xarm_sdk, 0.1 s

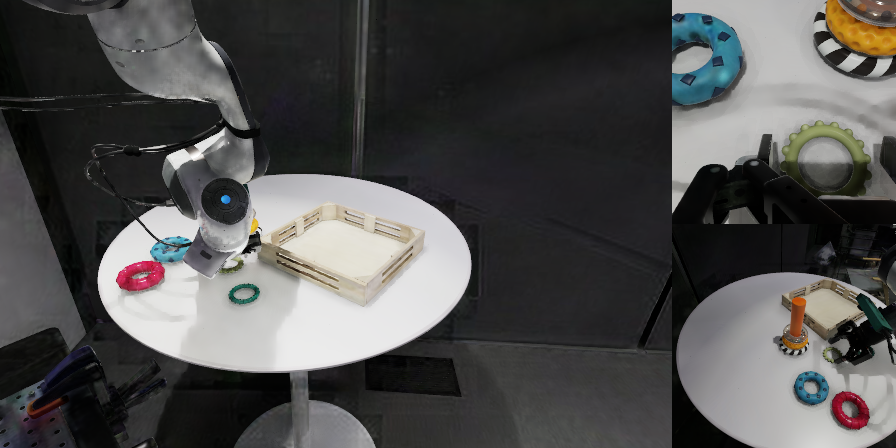R 528 241 24, 29 64 -71, 91 -42 -1, 79. Camera 171 -472 510, 62 63 -47, 71 -70 2
arm.set_servo_cartesian([527.8, 240.7, 24.2, -179.2, -44.7, 64.6])
arm.set_gripper_position(764)

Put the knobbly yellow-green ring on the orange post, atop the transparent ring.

arm.set_servo_cartesian([529.4, 239.9, 7.9, -180.0, -43.1, 65.2])
arm.set_gripper_position(765)
